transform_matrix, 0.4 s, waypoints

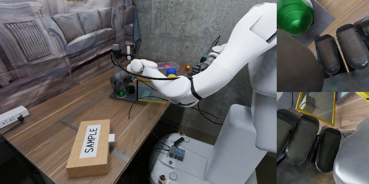R 274 -128 137, 91 33 -25, 34 -94 0, 78, tips -54 -117 236, -53 -212 236, -13 -141 136, 7 -140 130, 21 -146 122. L 629 150 49, -3 17 -98, 98 19 0, 79, tips -72 126 220, -72 220 220, -25 149 130, -6 151 126, 10 156 118. Camera 98 807 546, 44 -74 -51, -86 -51 0
right matrix: 0.239 0.338 0.910 0.274 0.085 -0.941 0.327 -0.128 0.967 -0.001 -0.254 0.137; gripper: 0.078; thumb: -0.054 -0.117 0.236; index: -0.053 -0.212 0.236; middle: -0.013 -0.141 0.136; ring: 0.007 -0.140 0.130; little: 0.021 -0.146 0.122
left matrix: -0.191 0.981 -0.032 0.629 0.966 0.193 0.171 0.150 0.173 0.002 -0.985 0.049; gripper: 0.079; thumb: -0.072 0.126 0.220; index: -0.072 0.220 0.220; middle: -0.025 0.149 0.130; ring: -0.006 0.151 0.126; little: 0.010 0.156 0.118

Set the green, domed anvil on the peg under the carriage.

right gripper: 0.080; index: -0.052 -0.211 0.236
left matrix: -0.185 0.982 -0.038 0.627 0.967 0.189 0.171 0.150 0.175 -0.005 -0.985 0.035; gripper: 0.082; thumb: -0.072 0.127 0.220
